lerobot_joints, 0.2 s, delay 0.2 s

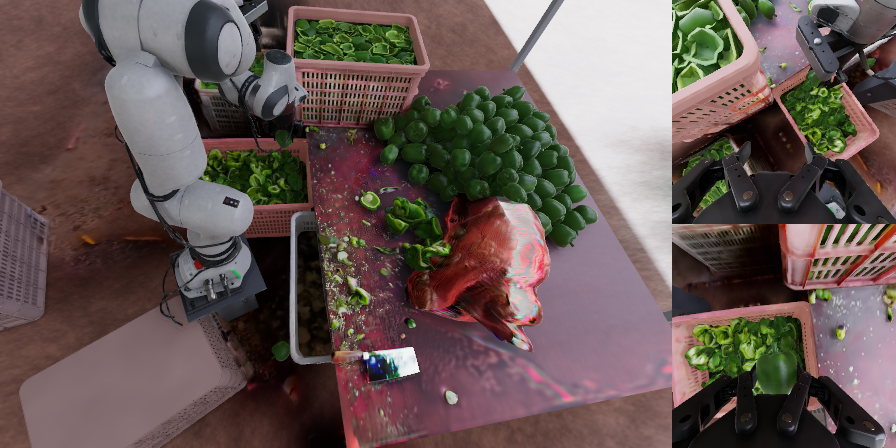R joints 51 6 -5 -147 12 159 -28, 335 -41 450, 3 13 -99, 88 -48 -3, 60. L joints 110 52 -136 -161 36 128 -1, 322 190 621, 14 -21 -97, -82 -57 0, 89. Camera 68 -814 1302, 29 38 -88, 88 -46 9
{"right_j1.pos": 50.9, "right_j2.pos": 6.1, "right_j3.pos": -5.3, "right_j4.pos": -146.9, "right_j5.pos": 12.4, "right_j6.pos": 159.3, "right_j7.pos": -27.6, "right_grip.pos": 68, "left_j1.pos": 110.1, "left_j2.pos": 51.9, "left_j3.pos": -136.4, "left_j4.pos": -160.8, "left_j5.pos": 36.4, "left_j6.pos": 127.9, "left_j7.pos": -1.3, "left_grip.pos": 100}

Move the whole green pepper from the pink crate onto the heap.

{"right_j1.pos": 48.1, "right_j2.pos": 3.8, "right_j3.pos": -9.7, "right_j4.pos": -142.1, "right_j5.pos": 7.9, "right_j6.pos": 152.6, "right_j7.pos": -22.7, "right_grip.pos": 23, "left_j1.pos": 110.1, "left_j2.pos": 51.9, "left_j3.pos": -136.4, "left_j4.pos": -160.8, "left_j5.pos": 36.4, "left_j6.pos": 127.9, "left_j7.pos": -1.3, "left_grip.pos": 100}
